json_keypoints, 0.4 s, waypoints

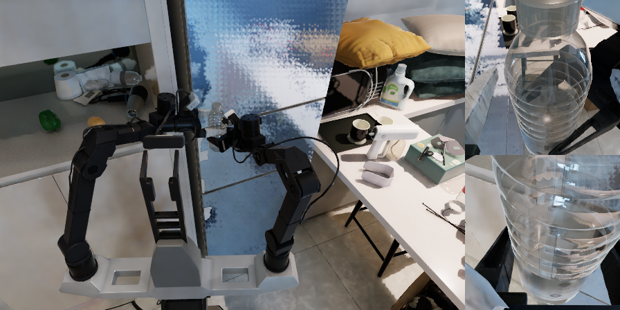R 311 -129 384, 67 71 -23, 72 -69 0, 62. L 301 -134 443, 23 -96 -16, -97 -23 0, 101. Camera -597 -147 1118, 73 -3 -68, -5 -100 0
{"right": {"points": [231.0, -214.1, 412.1, 281.8, -101.3, 384.5, 341.0, -157.6, 384.3]}, "left": {"points": [273.5, -19.1, 462.1, 242.7, -148.4, 443.0, 359.9, -120.2, 443.2]}}

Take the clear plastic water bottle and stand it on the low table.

{"right": {"points": [224.3, -251.7, 404.1, 304.4, -164.2, 377.0, 329.2, -196.4, 376.8]}, "left": {"points": [263.6, 28.7, 470.7, 233.6, -100.8, 451.0, 351.0, -71.5, 450.9]}}
